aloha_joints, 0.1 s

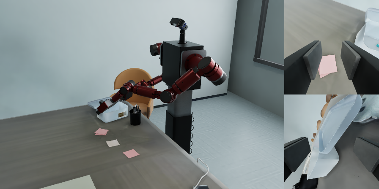R joints 82 -84 64 93 -33 -14 -81, 411 -320 86, 90 30 -32, -12 -53 -84, 78. L joints -133 -108 130 -52 -21 49 8, 635 54 149, 48 -55 -68, -75 -67 1, 31. Camera 939 1740 890, -32 -88 -34, -94 34 0
[-2.325, -1.890, 2.266, -0.902, -0.375, 0.853, 0.132, 0.40, 1.429, -1.458, 1.113, 1.624, -0.582, -0.241, -1.406, 0.99]

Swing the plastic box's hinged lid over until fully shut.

[-2.325, -1.890, 2.266, -0.902, -0.375, 0.853, 0.132, 0.38, 1.474, -1.470, 1.107, 1.583, -0.572, -0.244, -1.403, 0.99]
